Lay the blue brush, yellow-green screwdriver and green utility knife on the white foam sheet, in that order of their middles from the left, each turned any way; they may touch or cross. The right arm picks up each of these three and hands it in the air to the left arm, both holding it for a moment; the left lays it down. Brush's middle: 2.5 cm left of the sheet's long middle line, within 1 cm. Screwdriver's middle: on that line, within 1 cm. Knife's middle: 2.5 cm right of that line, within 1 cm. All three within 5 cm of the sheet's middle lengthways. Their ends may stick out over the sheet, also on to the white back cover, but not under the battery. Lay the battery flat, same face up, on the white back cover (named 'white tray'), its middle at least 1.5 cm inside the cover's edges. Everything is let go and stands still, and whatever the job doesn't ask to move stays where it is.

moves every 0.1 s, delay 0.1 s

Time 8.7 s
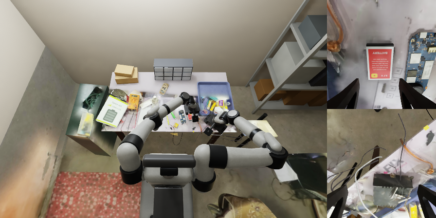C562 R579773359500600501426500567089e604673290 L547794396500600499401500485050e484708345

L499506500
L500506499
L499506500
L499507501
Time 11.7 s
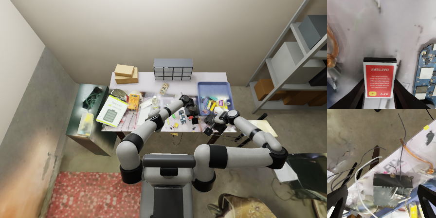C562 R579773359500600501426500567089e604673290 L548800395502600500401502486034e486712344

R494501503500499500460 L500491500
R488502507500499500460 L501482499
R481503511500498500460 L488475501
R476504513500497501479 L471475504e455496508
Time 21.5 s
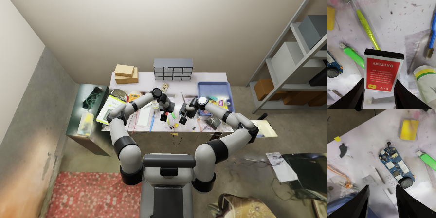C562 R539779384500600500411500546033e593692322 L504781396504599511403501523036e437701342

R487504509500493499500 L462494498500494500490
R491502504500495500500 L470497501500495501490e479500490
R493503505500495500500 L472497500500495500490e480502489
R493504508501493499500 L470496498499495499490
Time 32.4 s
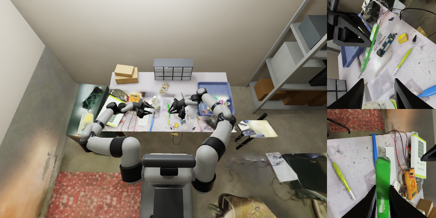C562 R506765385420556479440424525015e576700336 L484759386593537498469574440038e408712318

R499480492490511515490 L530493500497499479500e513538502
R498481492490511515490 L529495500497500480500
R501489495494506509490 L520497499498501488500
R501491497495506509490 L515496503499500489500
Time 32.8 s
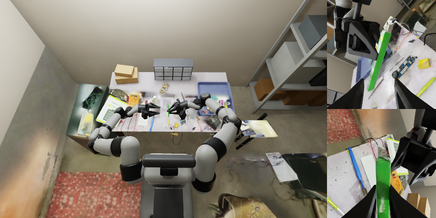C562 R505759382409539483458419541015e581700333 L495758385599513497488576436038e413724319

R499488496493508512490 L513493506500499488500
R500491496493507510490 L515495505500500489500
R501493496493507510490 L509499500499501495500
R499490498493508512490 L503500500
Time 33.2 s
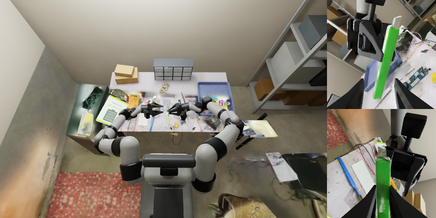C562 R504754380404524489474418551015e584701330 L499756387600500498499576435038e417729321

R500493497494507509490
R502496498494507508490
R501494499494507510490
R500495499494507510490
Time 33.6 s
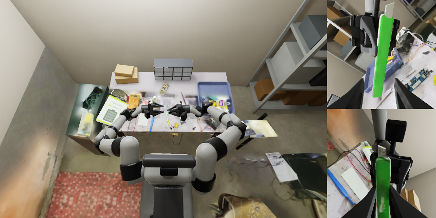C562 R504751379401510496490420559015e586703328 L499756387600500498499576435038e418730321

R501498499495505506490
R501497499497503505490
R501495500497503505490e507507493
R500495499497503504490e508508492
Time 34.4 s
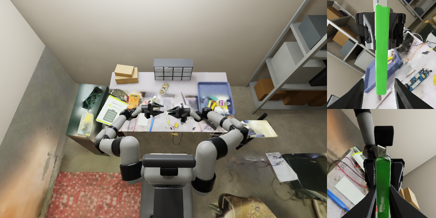C562 R503750378400500502501424565015e589706325 L499756387600500498499576435038e418730321

R501499503
hold
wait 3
L505500500
L510501499
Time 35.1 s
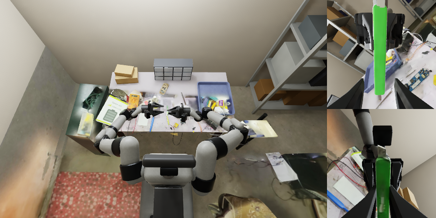C562 R503749378400500502502424565015e589706325 L499756387600500498498576435038e418730321

L513502499
L513500500
L512500500
L510501499
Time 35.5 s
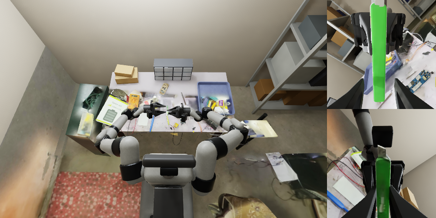C562 R503749378400500502502424565015e589706325 L503756387600502497497577436038e419730321

L509501499
L508501499
Re503504497 L506501500
Re503504497 L504501499
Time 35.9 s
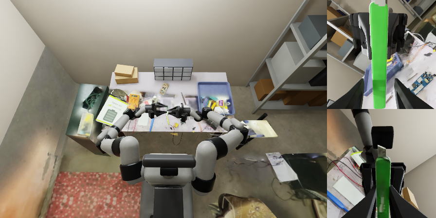C562 R503749379400499503503423564015e589707325 L505756387600501497497577436038e419731322

R501502497 L502502499500500500461
R501502498 L502502499499499500461
L502501500499499499476
L501501499500500499484
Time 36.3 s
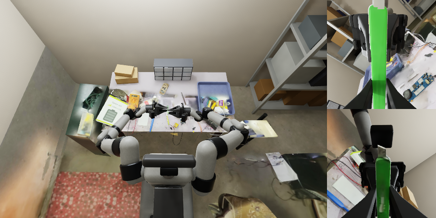C562 R504749379400500503502424565015e590707324 L506756387600501498498577436016e420731322

L500501499500500500484
L501501499500500500484
R499499499
hold
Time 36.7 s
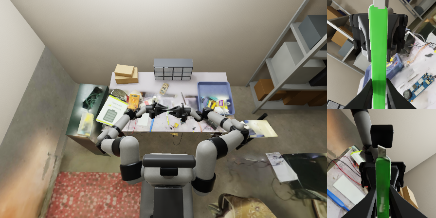C562 R504750378400500503502424565015e590707324 L506756387600501498498577436016e420731321

hold
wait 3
R500499500501500500517
R501499500501500500517
R503503499500500500515 L491500500
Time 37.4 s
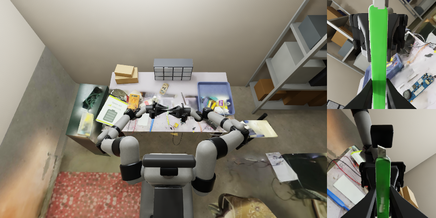C562 R504749378400500503502423564028e590708324 L506756386600501498497577436016e419731321

R505509498 L482498501
R496515495500499498500 L472505502503502506490
R487519495501499496500 L464514503505504512490
R488513497501500497500 L475507505504503509490e497496501
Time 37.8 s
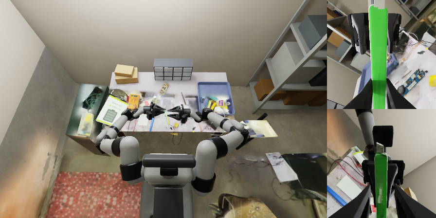C562 R502753377400503501499423564030e590709324 L498761385599509493489578438016e418730321

R488511496501499495500 L478508505505503509490e500498502
R486515495502498491500 L476515502506506512490
R488512494502498492500 L481515501505504510490
R487509495503497490500e499497502 L483511504506504511490
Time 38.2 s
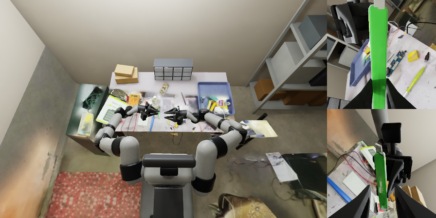C562 R497757375401510500492422563030e589709325 L488768386596525489473578443016e418728323

R487514496504496485500e499492503 L481511504508507513490
R487517495505494482500 L476518505508508517490
R489516497506494480500 L479516506509507517490e506499508
R487513495506494480500 L483514507509508517490e506501506
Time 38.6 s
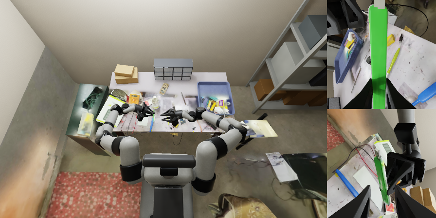C562 R492764374406533495470424558030e588705326 L480775387587547484451575456016e420726326

R489512496507494480500 L485514506509508516490
R491513497507494480500 L488516505508508516490
R493513498506494480500 L488513507508508516490
R493512497506494481500 L489512507508508517490
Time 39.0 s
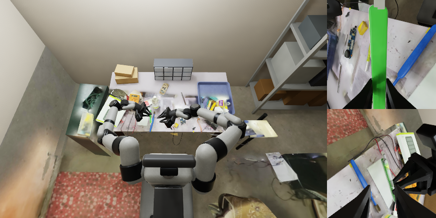C562 R488769372419558492446432549030e584699329 L474783388571568480430565471016e422727328

R494511498506494481500 L490509510509507516490
R496512498506494480500 L492508509509507516490
R497511499506494480500 L494509507508508516490
R498510499506494480500 L495510506508508517490
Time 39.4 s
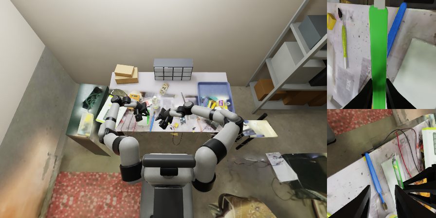C562 R487774372439579491426447540030e579693333 L470787390550585483413548487016e424727330

R498510500506494481500 L495510506508507517490
R498509500506494481500 L496507506509507516490
R499509500506494480500 L496508504508507516490
R500508500507494480500 L497508504508507517490e498495500
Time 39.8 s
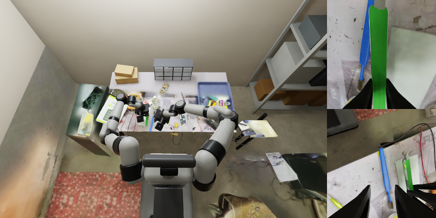C562 R486777371463593492411467531030e572689336 L468792392526596489404527502016e425729329

R500507501507494480500e479495509 L498507504508507517490e497492501
R500507502506495482500e480498508 L498504503508507515490
R498506500504496485500 L493501506507504514490
R499503501503497491500 L495501503504503509490
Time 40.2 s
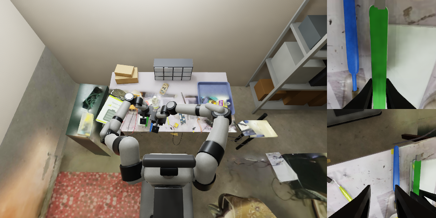C562 R485780370487599496403488522030e565688340 L468795392504600498401504514016e425729329

R502504503503498492500 L498502502502501504490
R505506504503499491500 L498503502e498492502
R502505503503499493500 L499502502e497490503
R500504502502498495500 L499501502
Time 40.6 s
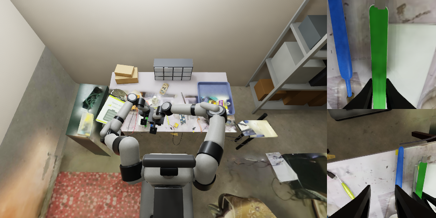C562 R484781370495600498402496519030e561687341 L469798391501600499401501517016e425728329

R503505504502499496500 L493500505
R504504504502500497500 L497500503
R504503502 L498499502
R503502502 L499499502
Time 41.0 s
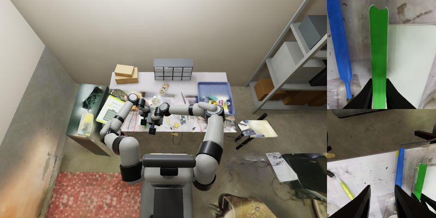C562 R484782370498600499402498519030e559687342 L468798392500600500401500516016e425727330

R503502502 L499499502
R503502502 L498499502
R502501502 L498499502
R501500502
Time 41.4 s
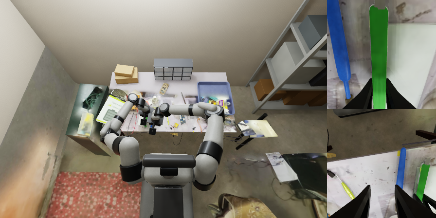C562 R485782370499600500402499519030e559687342 L467798393500600500401500515016e425727330

hold
hold
hold
hold
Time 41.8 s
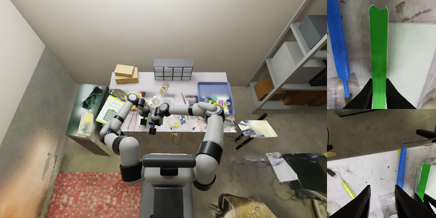C562 R485782370499600500402499519030e559687342 L467798393500600500401500515016e425727330

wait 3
L500500500500500500514
L500500500500500500513
L500499500500500500511
hold
hold
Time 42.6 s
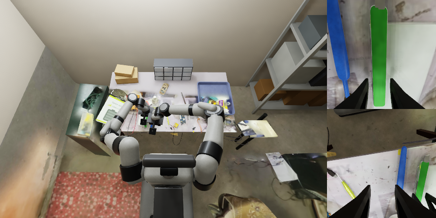C562 R485782370499600500402499519030e559687342 L467798393500600500401500515027e425727330

hold
hold
R496505501 L501492500
R491509501 L500485500
R488511499 L496478500500499499510
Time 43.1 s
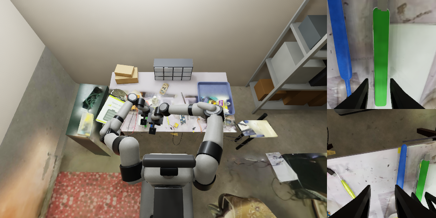C562 R484784372500600502402500519030e557688342 L468796392501600499401501515027e423725330

R487512497 L492474500500499498510
R488511498 L485472496497496493507
R489510498 L481469494495495489500
R489509497 L475470492494493486500
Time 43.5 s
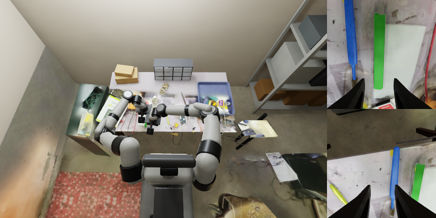C562 R480787372500600501402500519030e554692343 L465785391511599495401512511036e418718328

R491509498 L474471493493492485500
R495506499 L481483494495495491500
R496505498 L485485496496496492500
R495505498 L489482494496496488500
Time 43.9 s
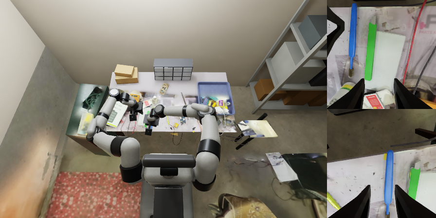C562 R478790372500600501402500519030e551694344 L457777388528595489404528501036e413711326

R495506498 L486482495496495489500
R496504497 L488490497497497495500
R497504498 L493491498497498494500
R497504498 L495490497497497492500
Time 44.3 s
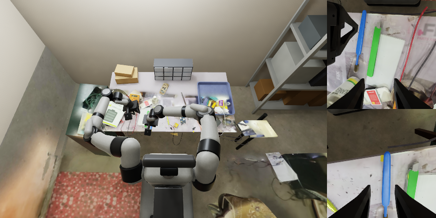C562 R477791372500600501402500519030e550695344 L452772387539591486408538494036e412708325

R497504498 L495491498497497492500
R497504497 L496492497498498494500
R498503498 L497494499498498496500
R498504497 L499495498499499497500
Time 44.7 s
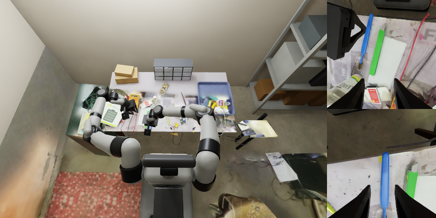C562 R476792373500600501402500519030e550696344 L451769386547587484412546489036e412707325

R497504497 L497495499499499498500
R497504497 L497494498499499497500e500492501
R497504498 L497494498499499497500
R497504498 L494495499
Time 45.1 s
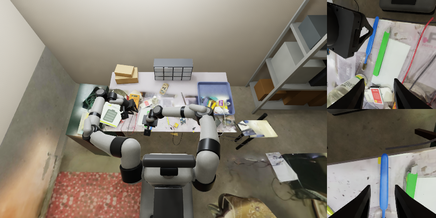C562 R476793373500600501402500519030e549697344 L451767386551584484414549487036e412705326

R497503497 L495498499
R498502497 L497499499
R499502498 L498500499
R499501498
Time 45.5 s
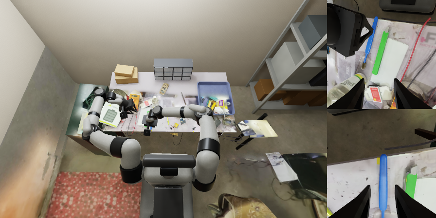C562 R476793372500600501402500519030e549697344 L449767386550585484414549487036e411704326

R499501498
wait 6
R499505499
R499510498
R499512498
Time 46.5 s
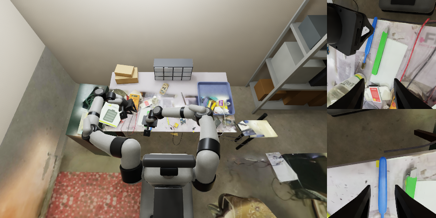C562 R475795372500600500402500519030e549698344 L449767386550585484414549487036e411704326

R499510499500501500500
R498508500
R499508500
R500507500
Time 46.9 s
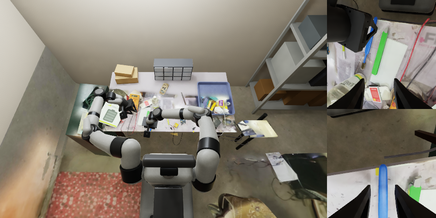C562 R475799371500600500402500519030e548701344 L449767386550585484414549487036e411704326

R499506501
R499504501
hold
R499500500500500499469
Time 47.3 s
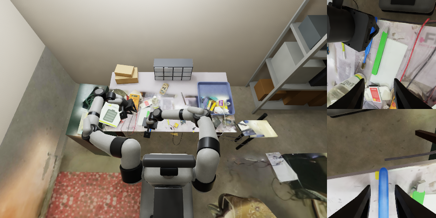C562 R475800371500600500402500520030e547702344 L449767386550585484414549487036e411704326

R499500500500500499469
R500500500500500500483
R501500500500500500489
R502500500500500500489
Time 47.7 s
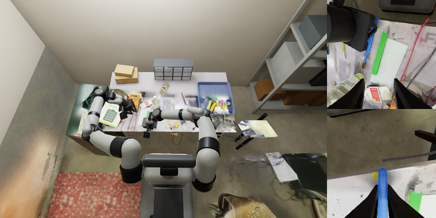C562 R475800371500600500402500520011e547701344 L449767386550585484414549487036e411704325

R501500500500500499489
R501493501 L509498500500500499500
R501485500 L517495500499499498500
R502481501499502505490 L528492502499498496500
R505481503498503509490 L534488504499498495500
R506488505498503507490 L523492503499499496500e502494502
